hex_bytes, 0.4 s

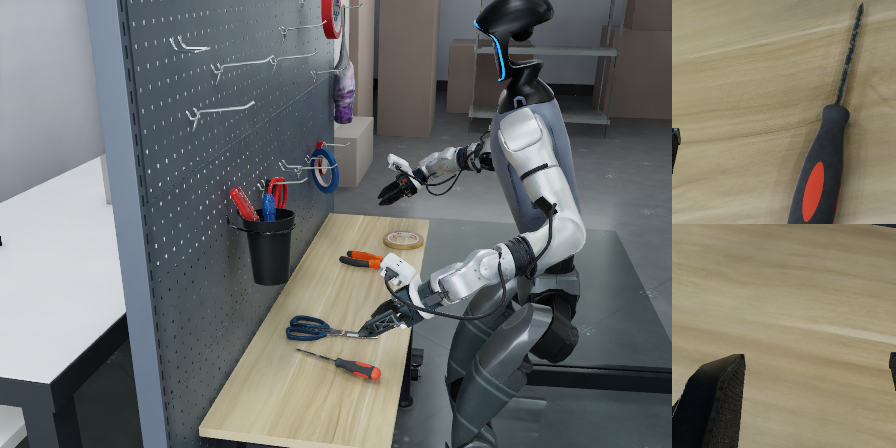R 123 565 1644, -82 57 3, 1 -3 100, 46. L 57 557 970, -82 54 18, 31 16 94, 82. Camera 664, 0 36 93, 100 0 0

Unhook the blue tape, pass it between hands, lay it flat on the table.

9E768A67678CB7386C73C800800800800800800000
